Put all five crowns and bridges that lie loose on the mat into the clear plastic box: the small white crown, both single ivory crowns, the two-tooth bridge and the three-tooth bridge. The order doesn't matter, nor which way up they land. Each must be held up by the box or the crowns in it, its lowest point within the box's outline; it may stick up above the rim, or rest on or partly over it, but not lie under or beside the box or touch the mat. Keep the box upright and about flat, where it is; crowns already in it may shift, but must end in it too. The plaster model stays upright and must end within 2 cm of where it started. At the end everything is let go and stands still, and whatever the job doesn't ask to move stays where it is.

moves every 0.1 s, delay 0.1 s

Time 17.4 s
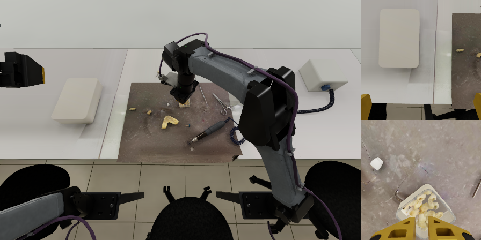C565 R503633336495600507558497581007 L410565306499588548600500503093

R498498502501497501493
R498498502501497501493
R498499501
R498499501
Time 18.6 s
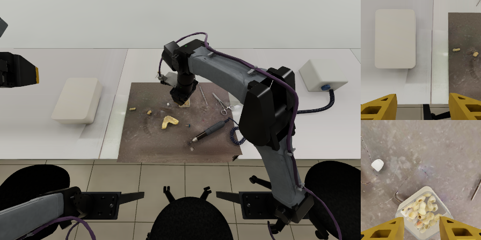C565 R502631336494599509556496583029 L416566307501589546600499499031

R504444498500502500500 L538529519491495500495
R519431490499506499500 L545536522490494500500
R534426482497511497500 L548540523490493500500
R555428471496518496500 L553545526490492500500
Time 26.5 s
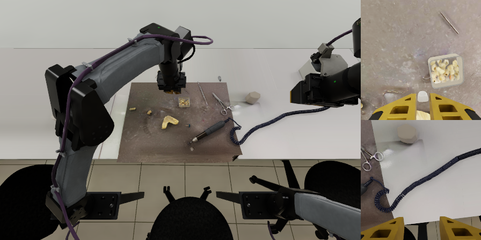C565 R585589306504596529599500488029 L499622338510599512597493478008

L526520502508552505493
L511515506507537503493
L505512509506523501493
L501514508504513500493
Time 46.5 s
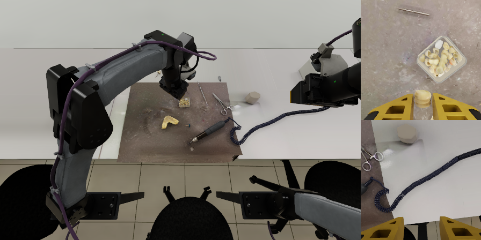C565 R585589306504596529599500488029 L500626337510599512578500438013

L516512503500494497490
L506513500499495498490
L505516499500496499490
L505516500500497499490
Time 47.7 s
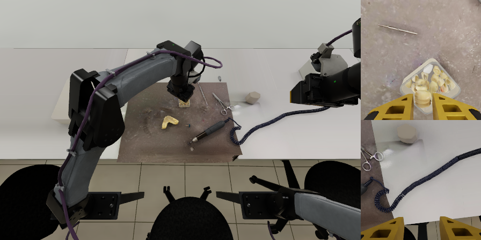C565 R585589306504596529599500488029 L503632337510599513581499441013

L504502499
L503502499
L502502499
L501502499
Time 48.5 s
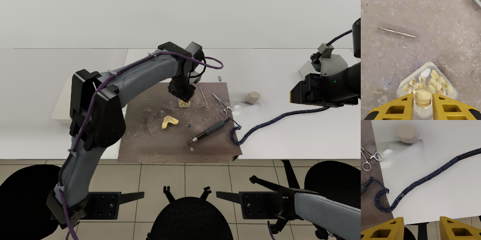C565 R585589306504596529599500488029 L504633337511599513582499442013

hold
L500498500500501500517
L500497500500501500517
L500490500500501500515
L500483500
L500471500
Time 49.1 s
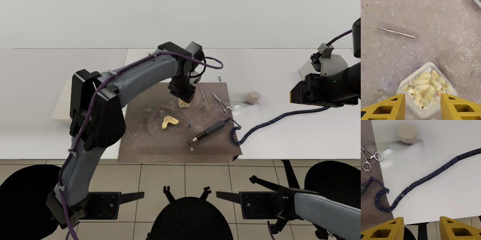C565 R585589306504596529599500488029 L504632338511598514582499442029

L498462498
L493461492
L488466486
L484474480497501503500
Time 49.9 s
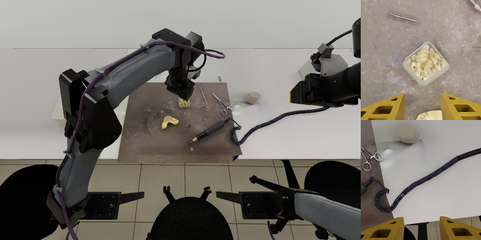C565 R585589306504596529599500488029 L501622334509599511582499442029

L494472493503501498500
L496476495503501498500
L496478495
L497476496503501498500
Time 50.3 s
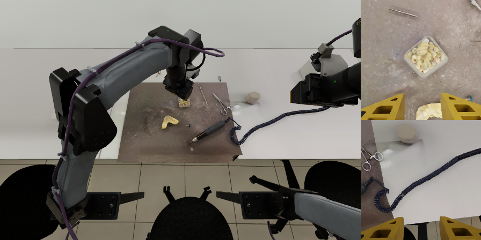C565 R585589306504596529599500488029 L500621333509599510582499442029

L498474497504501497500
L498475498503501497500
L498482498
L499493498
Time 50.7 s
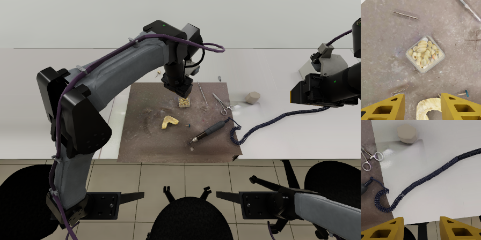C565 R585589306504596529599500488029 L500614332512598514582499442029

L499502499
L500503500
L501503501
L501502501
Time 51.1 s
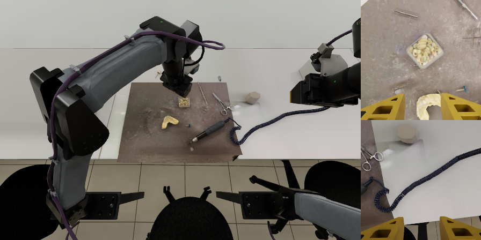C565 R585589306504596529599500488029 L499614331511599513582499442029

L502502502
L502502502
L501503502
L500506501
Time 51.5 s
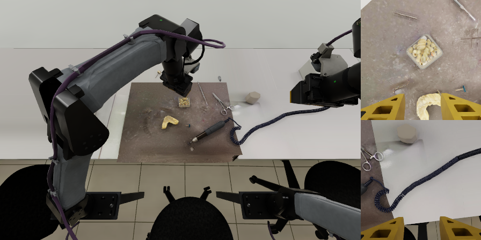C565 R585589306504596529599500488029 L500613332512598514581499442029

L500507500
L500506500
L499506500
L499506500
L499505500
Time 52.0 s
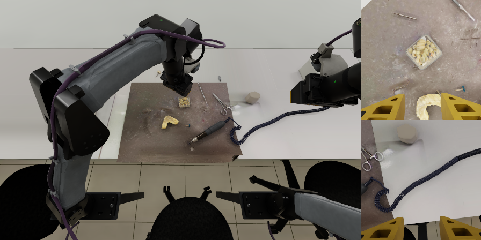C565 R585589306504596529599500488029 L500613332512598514581498441029

L499504500
L500503500
L500502500
L500502500
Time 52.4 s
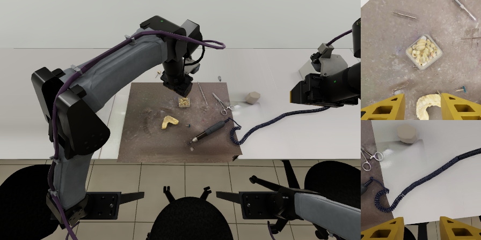C565 R585589306504596529599500488029 L500614332511598513581498441029

hold
hold
hold
hold
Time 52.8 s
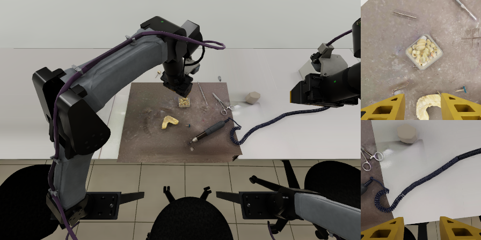C565 R585589306504596529599500488029 L500614332511598513581498441029

done
